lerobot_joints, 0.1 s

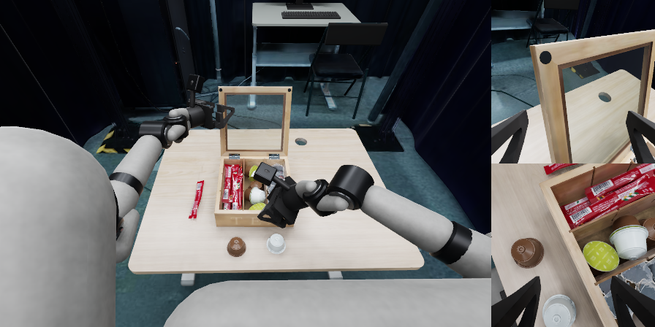R joints -9 43 -43 -131 14 55 -20, 420 7 122, 27 57 -78, 90 -44 -1, 61. L joints -22 22 -12 -78 32 15 -33, 708 133 236, 72 -66 -21, -63 -75 20, 85. Torso joints 584. Base. Camera 64 62 653, 70 0 -72, -1 -100 0
{"right_j1.pos": -9.4, "right_j2.pos": 43.1, "right_j3.pos": -43.0, "right_j4.pos": -130.9, "right_j5.pos": 13.6, "right_j6.pos": 54.9, "right_j7.pos": -20.1, "right_grip.pos": 68, "left_j1.pos": -21.8, "left_j2.pos": 22.3, "left_j3.pos": -11.9, "left_j4.pos": -78.5, "left_j5.pos": 32.4, "left_j6.pos": 15.3, "left_j7.pos": -33.5, "left_grip.pos": 95, "t1.pos": 583.8, "forward.pos": 0.0, "left.pos": 0.0, "turn_left.pos": 0.0}

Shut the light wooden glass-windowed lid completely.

{"right_j1.pos": -9.7, "right_j2.pos": 44.0, "right_j3.pos": -42.7, "right_j4.pos": -130.8, "right_j5.pos": 13.6, "right_j6.pos": 53.9, "right_j7.pos": -21.0, "right_grip.pos": 70, "left_j1.pos": -21.8, "left_j2.pos": 22.3, "left_j3.pos": -11.9, "left_j4.pos": -78.5, "left_j5.pos": 32.4, "left_j6.pos": 15.3, "left_j7.pos": -33.5, "left_grip.pos": 95, "t1.pos": 583.8, "forward.pos": 0.0, "left.pos": 0.0, "turn_left.pos": 0.0}
